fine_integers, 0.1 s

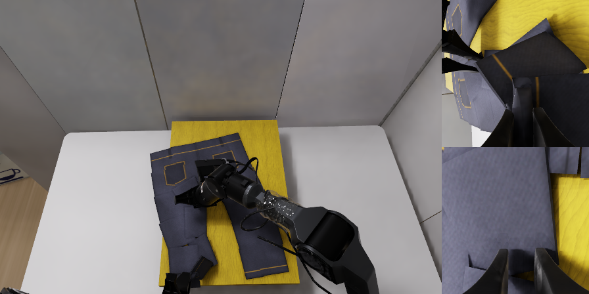R 327 72 104, 15 31 -94, 24 -93 -27, 16. L 111 94 154, 81 -26 -53, -55 -1 -83, 11. Camera -12 15 941, 53 -1 -85, -2 -100 0
32744,7238,10447,-28123,-3172,-2666,1592,11072,9397,15449,-15763,17930,-11328,1148

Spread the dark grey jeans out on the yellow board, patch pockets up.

35096,6308,10331,-28336,-3069,-2591,1568,13424,8982,15634,-14967,17365,-11489,0
